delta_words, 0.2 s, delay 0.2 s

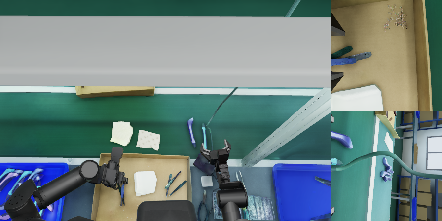R 231 1231 394, -13 27 95, 99 -2 14, 107. L -236 1284 203, 0 100 1, 99 0 -12, 56. Camera 1356, 0 91 41, 100 0 0

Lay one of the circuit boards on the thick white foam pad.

L right 6 down 5 near 52 ccw 2 close 11
